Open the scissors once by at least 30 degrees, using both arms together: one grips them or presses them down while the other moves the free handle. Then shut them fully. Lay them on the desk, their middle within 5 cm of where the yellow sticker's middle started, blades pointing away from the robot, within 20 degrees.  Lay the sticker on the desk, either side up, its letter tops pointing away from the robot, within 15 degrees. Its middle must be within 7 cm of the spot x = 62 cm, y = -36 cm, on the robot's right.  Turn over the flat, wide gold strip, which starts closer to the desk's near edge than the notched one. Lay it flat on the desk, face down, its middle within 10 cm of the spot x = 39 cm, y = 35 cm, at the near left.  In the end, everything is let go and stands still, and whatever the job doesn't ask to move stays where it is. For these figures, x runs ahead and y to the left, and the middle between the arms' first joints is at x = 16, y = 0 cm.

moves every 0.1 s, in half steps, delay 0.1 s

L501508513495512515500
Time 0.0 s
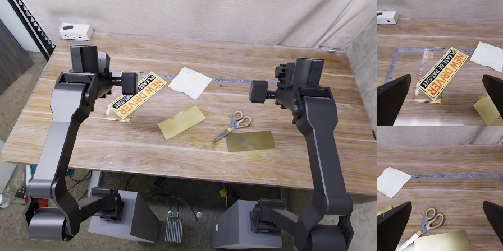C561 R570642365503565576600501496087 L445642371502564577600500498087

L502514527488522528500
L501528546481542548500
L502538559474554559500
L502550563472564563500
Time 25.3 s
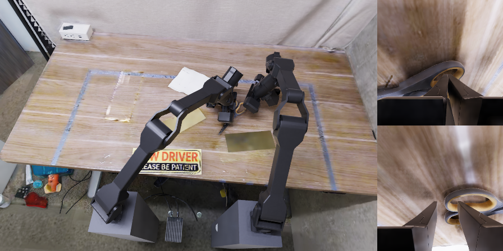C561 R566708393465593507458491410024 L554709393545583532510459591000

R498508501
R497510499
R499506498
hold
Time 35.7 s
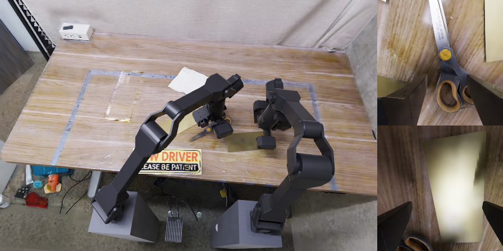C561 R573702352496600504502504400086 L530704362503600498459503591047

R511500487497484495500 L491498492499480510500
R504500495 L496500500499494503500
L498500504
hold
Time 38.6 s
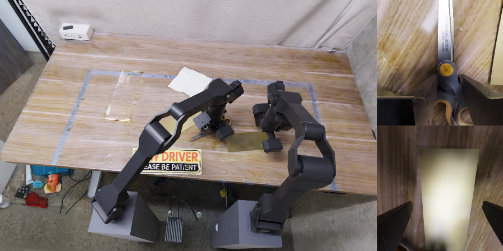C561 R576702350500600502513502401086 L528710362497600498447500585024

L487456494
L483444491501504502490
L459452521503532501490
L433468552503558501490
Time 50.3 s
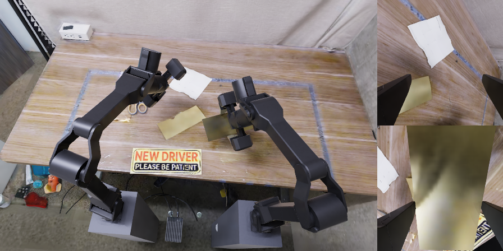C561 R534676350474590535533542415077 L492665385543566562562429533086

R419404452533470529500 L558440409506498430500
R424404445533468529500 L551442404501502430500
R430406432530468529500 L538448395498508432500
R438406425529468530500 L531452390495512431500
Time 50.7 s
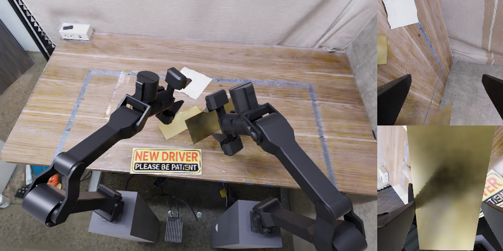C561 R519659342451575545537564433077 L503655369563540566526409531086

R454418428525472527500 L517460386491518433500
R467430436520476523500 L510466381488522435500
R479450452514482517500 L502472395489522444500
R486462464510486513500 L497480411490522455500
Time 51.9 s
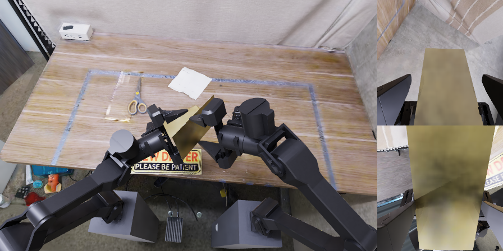C561 R507638323424550542533585459077 L507642332587490548466417544086

L514490501503504498500
L529484502506508499500
L529482502506508499500
L523488503503506498500
L511496503
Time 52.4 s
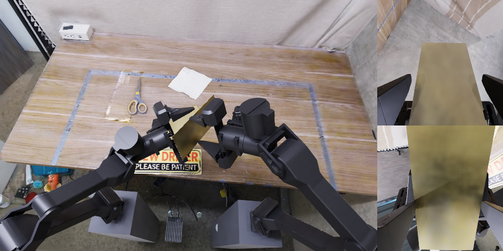C561 R507637323424550542533585459077 L512640332589488544467416543086

L503496501
hold
hold
hold
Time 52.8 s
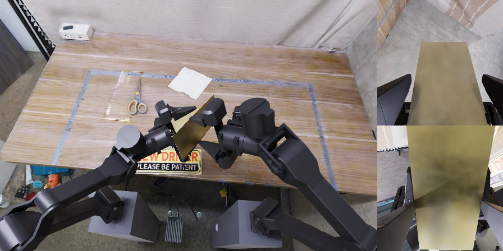C561 R507637323424550542533585459077 L513639333589487543467416543086

hold
L504500500
L507498500
L509498499
L508496502
L506496503
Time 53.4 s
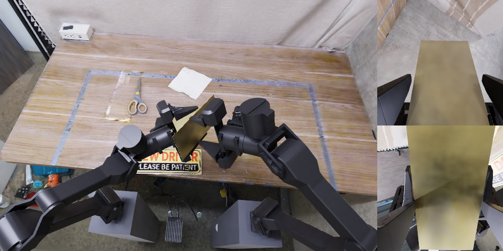C561 R507637323424550542533585459077 L514639332589487543467416543086

L508496502
L509498499
L510498501
L510498501
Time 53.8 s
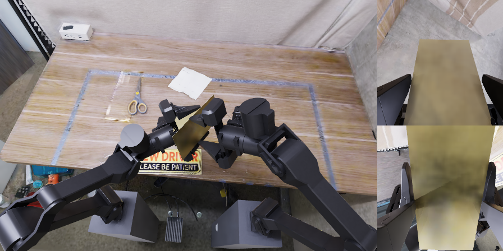C561 R507637323424550542533585459077 L516638333589487543467416543086

L505500501
L503500501
hold
hold
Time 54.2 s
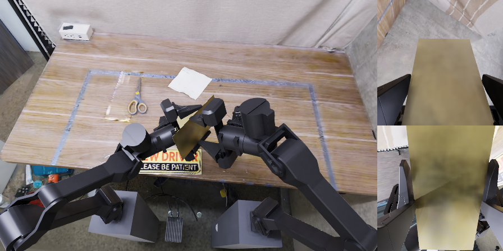C561 R507637323424550542533585459077 L517638333589487543467416543086

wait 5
L502500499500500500495
L500502500498500501495
L500500500500500500490
L500498500502498499490
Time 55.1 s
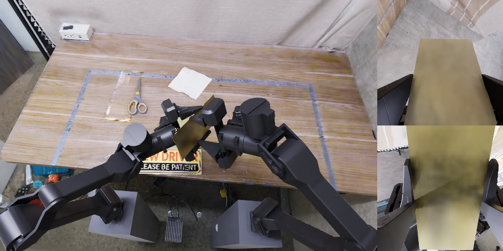C561 R507637323424550543533585459077 L517638333590488543468416544080

L500500500500498500490
L500498500500500500490
L500498500500500500495
L500498500500500500495
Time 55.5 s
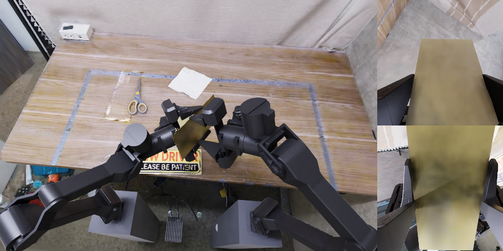C561 R507637324424549543533585459077 L517638333589488543468416543077

L500498500500500500495
L500500500500500500505
L500500500
hold
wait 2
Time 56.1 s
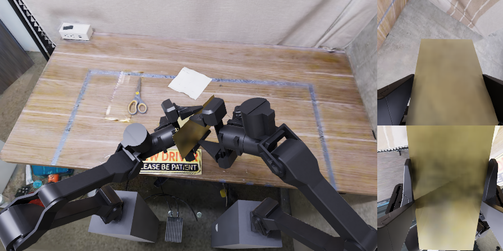C561 R507637324424549543533585460077 L517638333589488543468416543077

R500502500500500500514
R500502500500500500509
R500500500500500500506
hold
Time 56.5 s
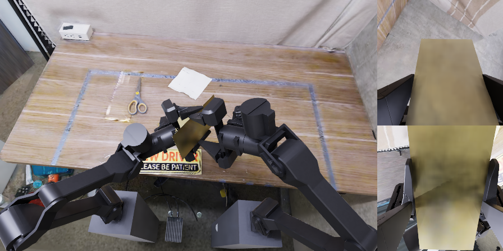C561 R507637324424549543533585460085 L517639333590488543468416544077

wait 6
R505498497
R509494495
R516488491
R523486487
R528482488 L484514525506488510500
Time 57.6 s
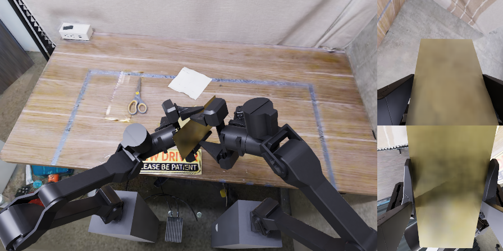C561 R509636322424550542533585459085 L517638332590487542467416543077

R524482489 L476524539513480518500
R524480489502498496500 L452540569522466534500
R525482490500498493500 L435552588528456544500
R498506508495494484500 L419560591527454551500
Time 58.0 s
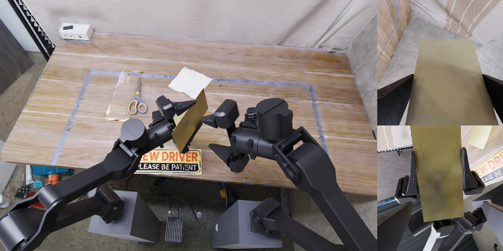C561 R514633320425552542535584459085 L510643343582496557476407528077

R470528524494490478500 L413560585527456554500
R457540529494486473500 L403562577521458557500
R458544531493488472500 L398564568516460560500
R458544527494486473500 L390562557511464563500
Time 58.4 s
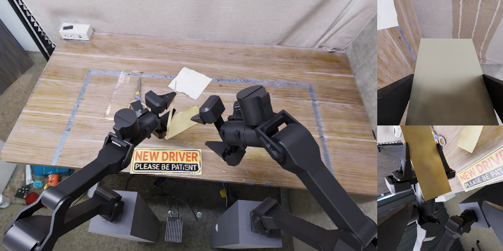C561 R509640324432565533551575457085 L491655359561512579508401509077

R457548525494486473500 L386564550509466564500
R454552520495484471500 L380562537503470565500
R454558517495482471500 L382562527499472565500
R456560516497482471500 L376560514491474565500
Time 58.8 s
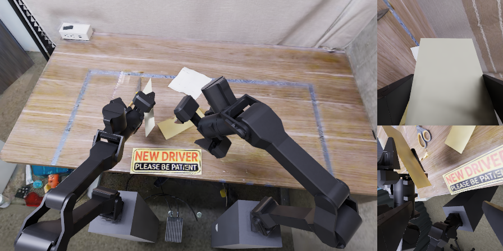C561 R500651328443579523569561460085 L467667368533530590549414510077

R457562513497482471500 L377560504489478564500
R455564505496480470500 L375562491483480563500
R456568504496480470500 L376562481479484563500
R459570501497478471500 L379560466471486561500
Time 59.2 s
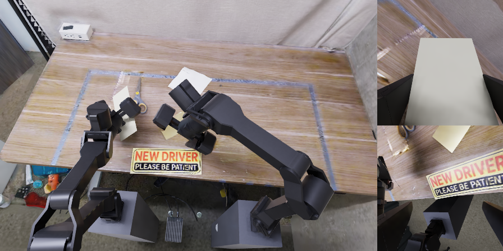C561 R491664329459590513585543469085 L442679367503546589579444526077

R461572500497478471500 L380560456465488559500
R462574494497478471500 L396560447463492552500
R464576490496476470500 L406560446463496544500
R468582488498474469500 L439564459473498529500
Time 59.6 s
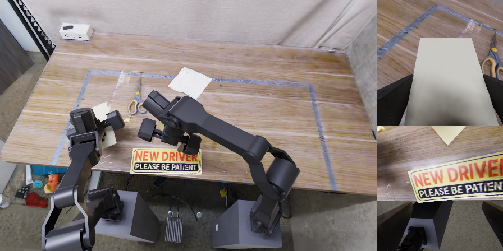C561 R484678329475597506595526480085 L422689359480560577591481538077

R469588486498474469500 L464568474484498516500
R476582486500480477500 L488564491494500506500
R482574489500484484500 L495562499
R491556496500492493500 L501544502
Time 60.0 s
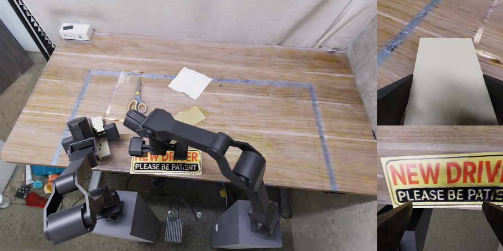C561 R478697325496600501600504498085 L413704353470567569592499540077

R494540501 L503526501
R497526502 L502514499
R498518504 L501512497
R499510503 L500506500
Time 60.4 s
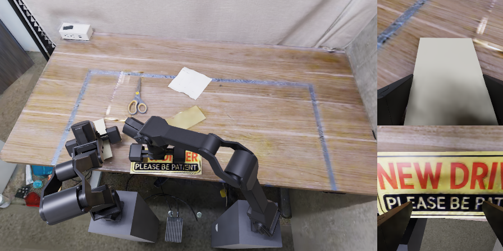C561 R478705324498600501600502501085 L413708353471566569592499540077

L502504499
L502504499
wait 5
L502500499500500500514
L502500499500500500509
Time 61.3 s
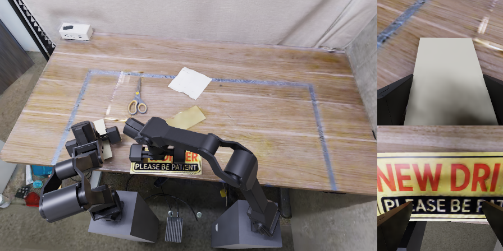C561 R478706325498600501600502501085 L413709353471566569592499540078

L501502497498500501506
hold
hold
hold
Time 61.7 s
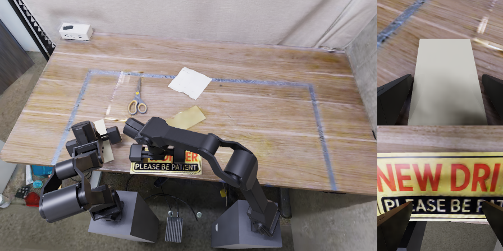C561 R478706325498600501600502501085 L413709353471566569592499540085

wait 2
L500490500
L500478500
L500460500
L500448500
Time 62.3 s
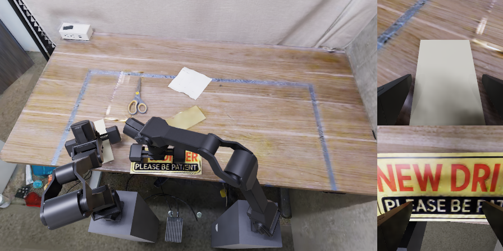C561 R478706325498600501600502501085 L413706353471567568592499540085

L501420506
L505396516502504499500
L511394515
L511406507500506500500
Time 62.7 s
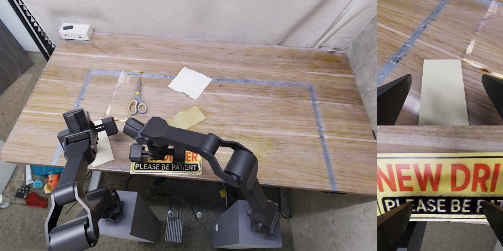C561 R478706325498600501600502501085 L414690355472567569592499539085

L512426500
L507444496
L505472497
L503490501
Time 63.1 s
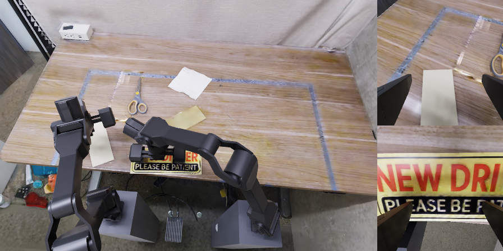C561 R478706325498600501600502501085 L416677355474567569593499536085

hold
hold
R503502501
R505502504
R506506503
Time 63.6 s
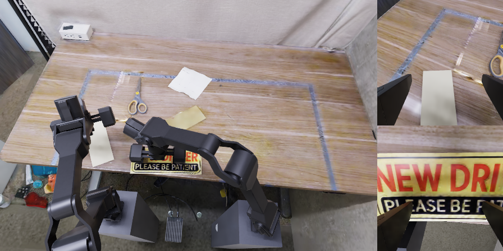C561 R478706325498600501600502500085 L416677355474567569593499536085

R505506501
R506506503
R506506503
R508506502
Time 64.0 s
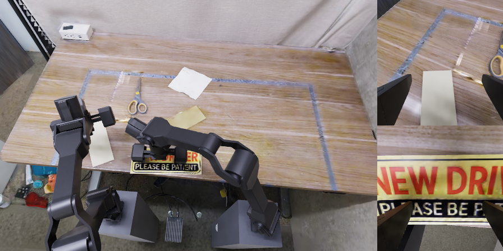C561 R479707326498600501600502500085 L416677355474567570593499536085

R508506502
R506506503500502500500
R504506502
R503504501
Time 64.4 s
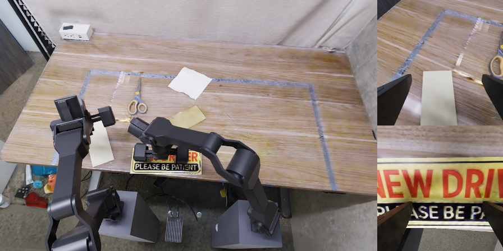C561 R480708326498600501600502500085 L416676355473567570593499536085

R500508500
R500510500
R499510498
R502506499
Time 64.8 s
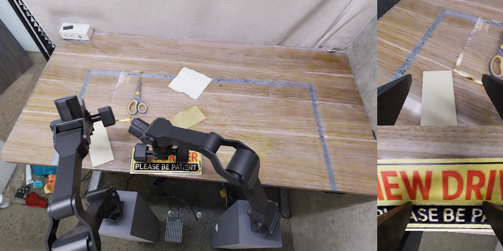C561 R480710326498600501600502500085 L416676355473567570593499536085

R500506500
R498508501
R500510500
R500500500
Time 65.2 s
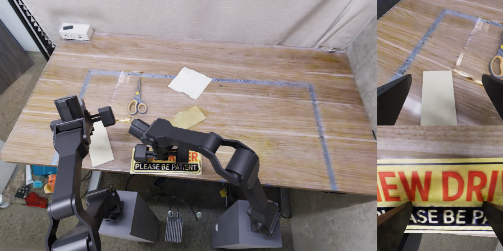C561 R480710326498600501600502500085 L416676355473567570593499536085

R500500500
R500500500
hold
hold
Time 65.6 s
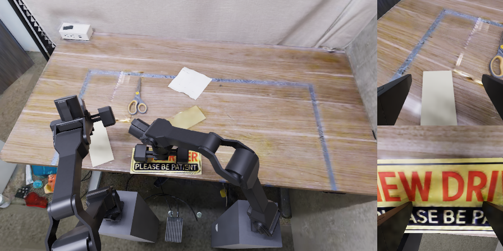C561 R480710326498600501600502500085 L416676355473567570593499536085

R506500499500498500500
R514502496500494500500
R524506493499490498500
R529504495498488497500
R528504496498490497500
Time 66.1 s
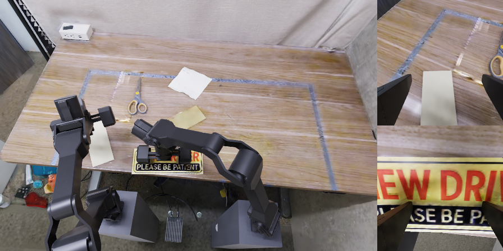C561 R483710326498600501600502504085 L416676355473567570593499536085

R528506496498492497500
R529504497499490498500
R532504500500490500500
R532504500499490498500
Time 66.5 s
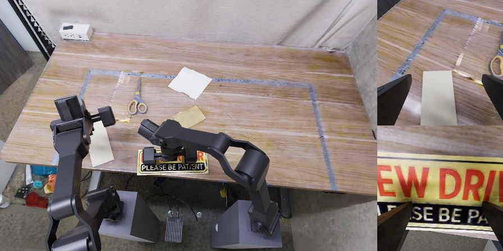C561 R487710325499600501600501510085 L416676355473567570593499536085

R531506501499490498500
R532504503499490498500
R533504504499490498500
R533504504499490498500
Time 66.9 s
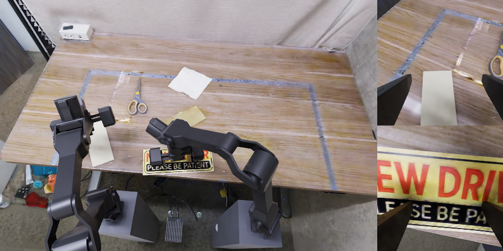C561 R494710326498600501598502518085 L416676355473567570593499536085

R532502507499490498500
R532506507499492498500
R530508508499492498500
R529508506499492498500
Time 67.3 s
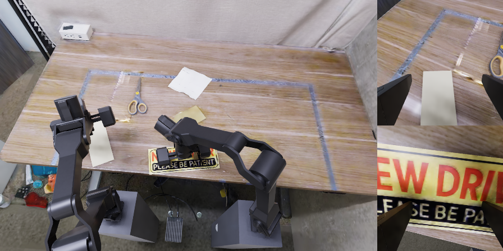C561 R499710328498600501597501524085 L416676355473567570593499536085

R530506508499492498500
R533506509499492498500
R534502511499492498500
R531500510499492498500
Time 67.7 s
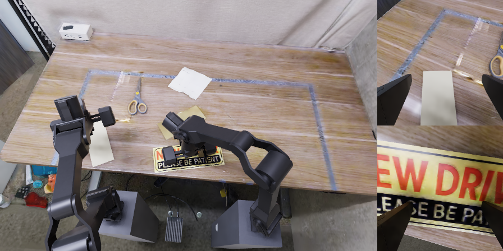C561 R505710330498600501596502529084 L416676355473567570593499536085

R531500510498494497500
R528498512499494498500
R529500511499494498500
R527504510500492500500
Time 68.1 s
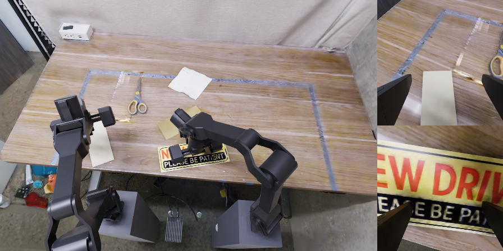C561 R510710332499600500594500534084 L416676355473567570593499536085

R526508513500494500500
R526508513500494500500
R527506515
R529508511499494498500
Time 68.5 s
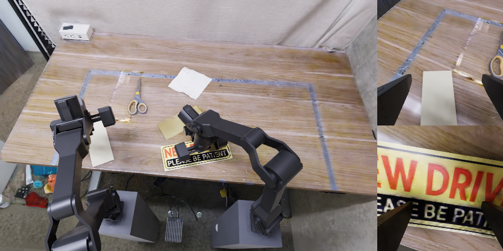C561 R515710335498600502593501538084 L416676355473567570593499536085

R529506511499494498500
R529502511
R537504516498494497500
R537502516498496497500
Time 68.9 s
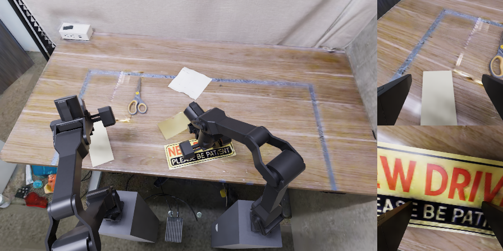C561 R520710338498600502592501540084 L416676355473567570593499536085

R528502512499494498500
R526502513
R527502515499496498500
R526500513
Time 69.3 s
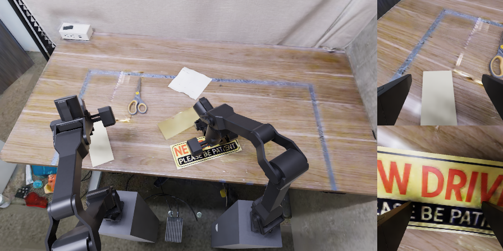C561 R525710341499600502590500543084 L416676355473567570593499536085

R527500515498496501500
R527504515
R525504516500498500500
R525504516499496498500
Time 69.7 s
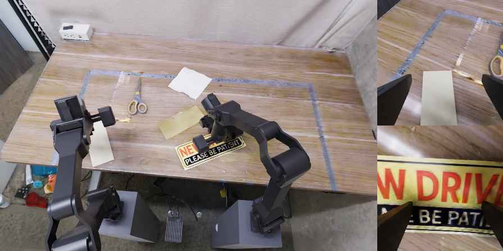C561 R531710344499600501589500546084 L416676355473567570593499536085

R527502515
R525502516
R525502516
R524502514500498500500
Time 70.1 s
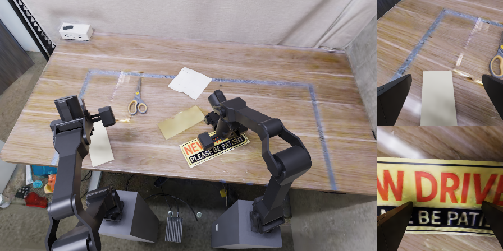C561 R535710347499600501588500547084 L416676355473567570593499536085

R526504513
R526502513
R526500517499498498500
R525500516
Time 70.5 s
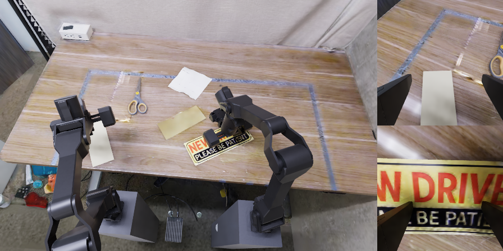C561 R540710350499600502588500547084 L416676355473567570593499536085

R524502514
R525502516
R525502516
R524502514
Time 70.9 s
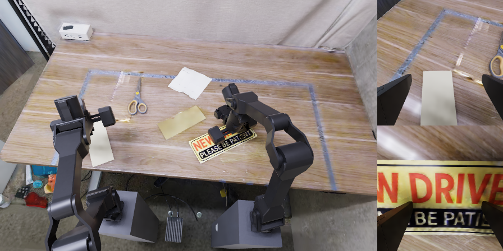C561 R545710354500600501588500548084 L416676355473567570593499536085

R525504516
R527502515
R525500516
R525500516
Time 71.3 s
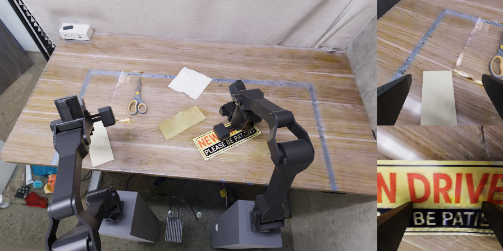C561 R549710357500600502588500548084 L416676355473567570593499536085

R525502516
R524508514
R525506516
R524504514
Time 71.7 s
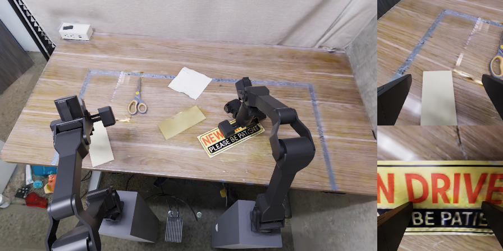C561 R555710361500600502588499548084 L416676355473567570593499536085

R526504513
R526508513500502500500
R526508513
R526510513497504499500
